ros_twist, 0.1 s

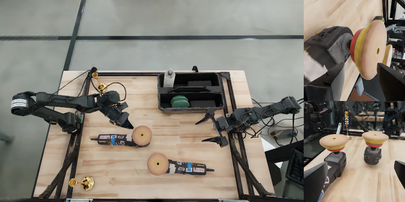R -70 -219 191, -27 95 -14, 96 28 0, 79. L -34 123 146, -45 -73 -52, -27 -44 85, 37. Camera -304 6 1040, 42 1 -91, 0 -100 -1

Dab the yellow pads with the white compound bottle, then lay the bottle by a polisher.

right_twist: {linear: {x: 0.000, y: 0.000, z: 0.000}, angular: {x: 0.00, y: 0.00, z: 0.00}}
right_gripper: {position: 0.079}
left_twist: {linear: {x: 0.002, y: 0.002, z: -0.007}, angular: {x: 0.00, y: 0.00, z: 0.00}}
left_gripper: {position: 0.037}
